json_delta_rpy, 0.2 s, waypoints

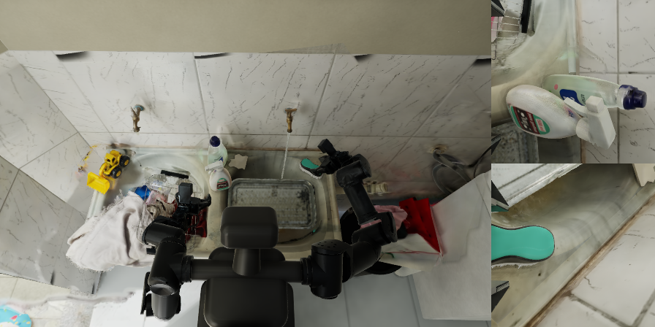R 550 -328 66, 36 45 -82, 79 -62 0, 70. L 360 220 152, 82 -13 -56, -15 -99 1, 107. Camera -147 -4 1326, 49 1 -87, 2 -100 0

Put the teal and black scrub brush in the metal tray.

{"right": {"position": {"x": 3.2, "y": 7.9, "z": -19.0}, "rotation": {"roll": 0.1, "pitch": 0.3, "yaw": 0.0}, "grip": 0.65}}
